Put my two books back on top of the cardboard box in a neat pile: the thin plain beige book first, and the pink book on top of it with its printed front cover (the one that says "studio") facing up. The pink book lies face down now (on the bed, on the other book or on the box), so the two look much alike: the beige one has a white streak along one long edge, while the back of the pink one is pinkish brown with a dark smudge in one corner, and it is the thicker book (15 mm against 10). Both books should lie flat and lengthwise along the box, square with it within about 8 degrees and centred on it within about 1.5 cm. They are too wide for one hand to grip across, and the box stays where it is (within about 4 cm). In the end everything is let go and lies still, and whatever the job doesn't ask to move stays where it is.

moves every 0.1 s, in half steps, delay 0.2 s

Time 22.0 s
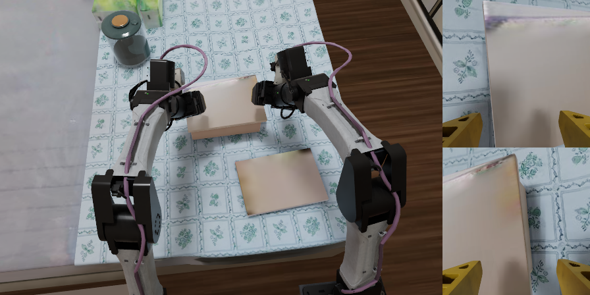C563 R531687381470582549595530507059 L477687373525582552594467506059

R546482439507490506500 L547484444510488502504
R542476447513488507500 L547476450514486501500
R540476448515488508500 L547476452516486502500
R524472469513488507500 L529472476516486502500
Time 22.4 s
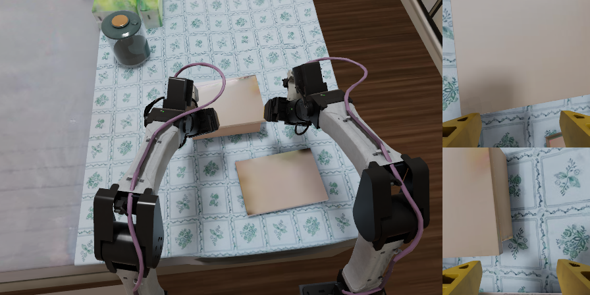C563 R538692370471585544595530506059 L485691362525584549594468508061

R524478471513488507505 L527478476514486501500
R525484467513488507505 L530486472514486501500
R536498447511488507500 L538498454512486501500
R525486465511490507500 L530488470512488501500
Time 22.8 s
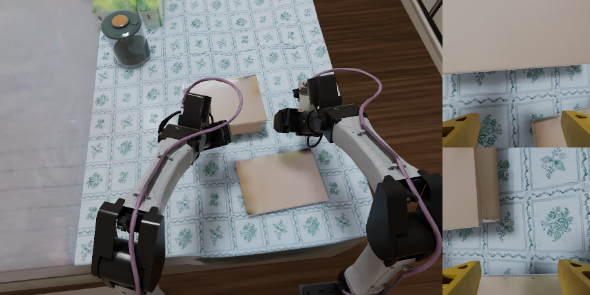C563 R544693362470584545595530508062 L492693354524583550594468509062

R522486470513488507500 L531486475515486499500
R522490468513488507500 L531490475516484500500
R532504452511488507500 L537500460514484501500
R523496465509490506500 L530492472513486499500
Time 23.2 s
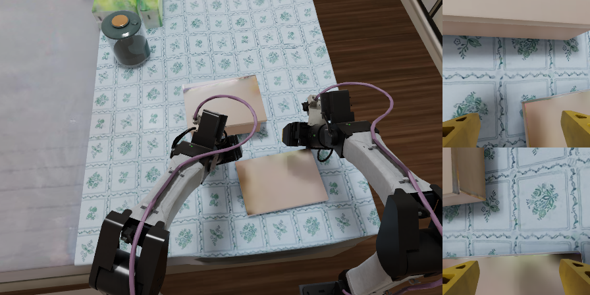C563 R550697354469584545595530510063 L499697344522584550594469511062

R520496470511488507500 L529492476515486499505
R520500468513488507500 L529498476515484498505
R529508458511488507500 L530506468515484499500
R522500468511490507500 L529498476513486499500
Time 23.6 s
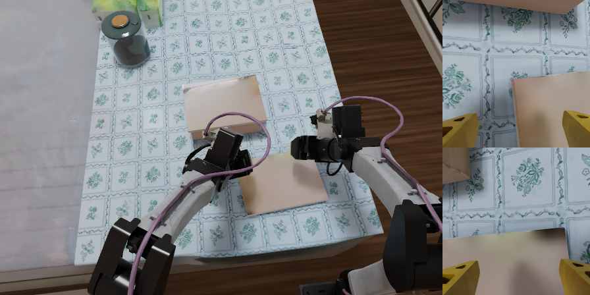C563 R555701347468584544595530511063 L505701337521584550594469512066

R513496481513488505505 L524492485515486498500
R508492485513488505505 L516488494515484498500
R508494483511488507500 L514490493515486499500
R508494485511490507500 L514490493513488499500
